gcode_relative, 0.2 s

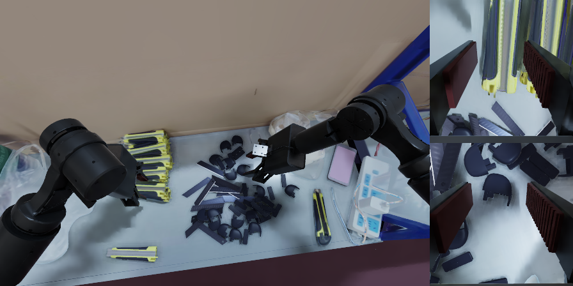R 622 -83 56, 8 34 -94, 98 -22 0, 51. L 558 222 69, -1 0 -100, 100 0 -1, 45. Camera 435 17 723, 36 0 -93, -2 -100 -1

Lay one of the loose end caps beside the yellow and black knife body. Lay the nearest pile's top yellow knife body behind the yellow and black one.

T1 G91 G1 X2.3 Y8.3 Z-19.8 A-0.2 B0.2 C-0.2 S53.3
T2 G91 G1 X0.1 Y0.3 Z-12.2 A0.0 B0.0 C0.0 S45.8
